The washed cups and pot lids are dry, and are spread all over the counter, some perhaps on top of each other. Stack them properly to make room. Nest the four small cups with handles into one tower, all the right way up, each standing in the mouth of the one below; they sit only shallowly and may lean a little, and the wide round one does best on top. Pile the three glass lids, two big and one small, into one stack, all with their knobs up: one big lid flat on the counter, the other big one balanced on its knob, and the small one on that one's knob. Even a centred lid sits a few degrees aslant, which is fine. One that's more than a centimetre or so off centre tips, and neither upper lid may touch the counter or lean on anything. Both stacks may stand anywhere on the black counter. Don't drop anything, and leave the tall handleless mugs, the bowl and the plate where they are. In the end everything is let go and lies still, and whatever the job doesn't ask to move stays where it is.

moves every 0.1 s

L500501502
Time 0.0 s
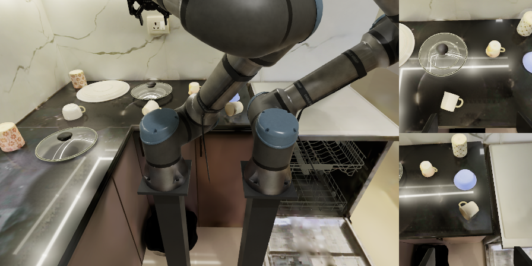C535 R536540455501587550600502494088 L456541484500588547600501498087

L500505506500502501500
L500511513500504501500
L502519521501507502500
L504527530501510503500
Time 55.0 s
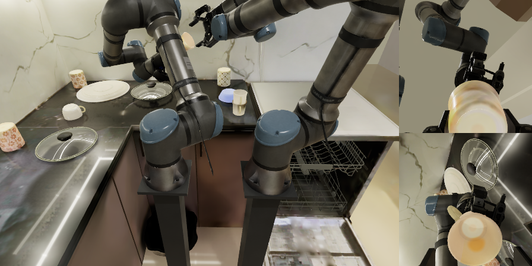C535 R489555499423555532529576442088 L482560502577445468562554557062

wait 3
R491507505502499499500
R476520512506496498500
R468527516508494498500
R471524514507495498500
R479517510505496499500
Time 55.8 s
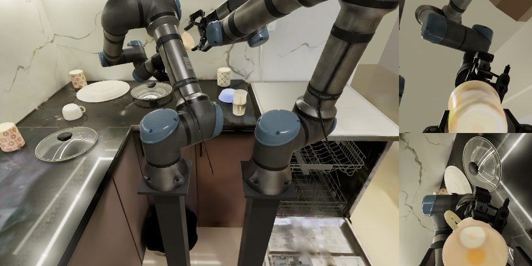C535 R483560502422554532532578447088 L482560502577445468562554557062

R488510505503498499500
R494505503
R497502501
R498501501
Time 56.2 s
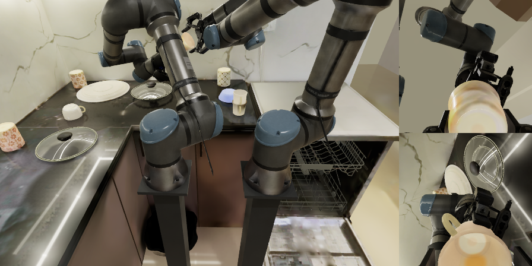C535 R481562503422554532533579448088 L482560502577445468562554557062

hold
hold
hold
hold
R501499500500500500460
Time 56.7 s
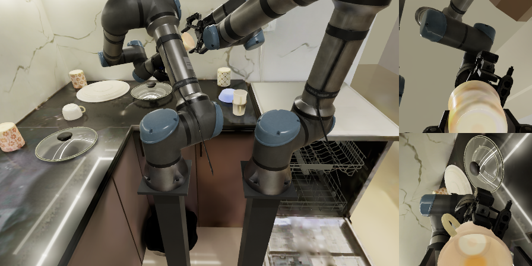C535 R481562503422554532534579449088 L482560502577445468562554557062

R501499500500500500460
R501499500500500500460
hold
R500498500500500500460
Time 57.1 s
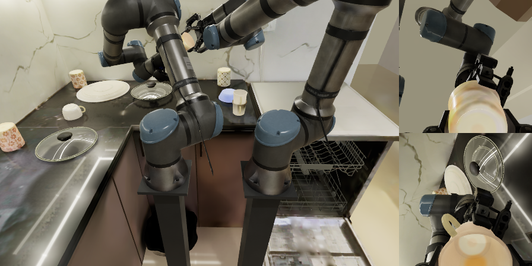C535 R481562503422554532534579449073 L482560502577445468562554557062

R500499500500500500460
R500499500500500500460
R500499500500500500460
hold
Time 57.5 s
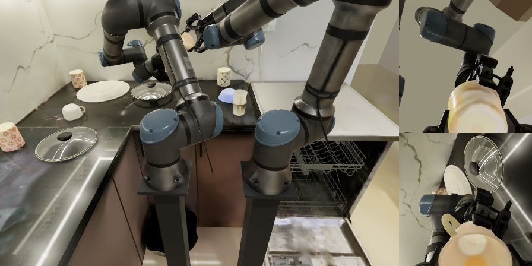C535 R481562503422554532534579448072 L482560502577445468562554557062

L500501500500500500525
L500501500500500500525
L500501500500500500525
L499501500500500500525
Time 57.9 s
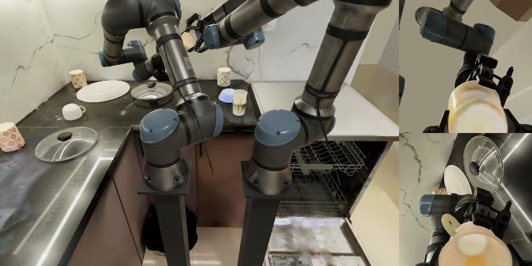C535 R481562503422554532534579448072 L482560502577445468562554557070

L499501500500500500525
L499501500500500500510
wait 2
R504497498
R509494496
